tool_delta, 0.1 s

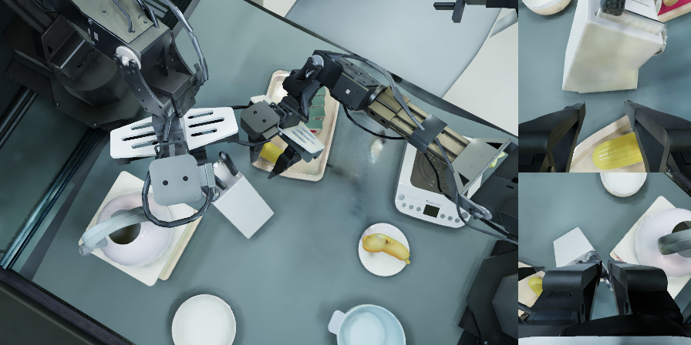R -100 531 90, 5 89 -45, -97 -5 -22, 4. L 4 694 140, -44 67 -59, -67 19 71, 40. Camera 766, -1 98 18, 100 1 0

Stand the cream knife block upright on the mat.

R521491514508473474498 L510499500500501497499
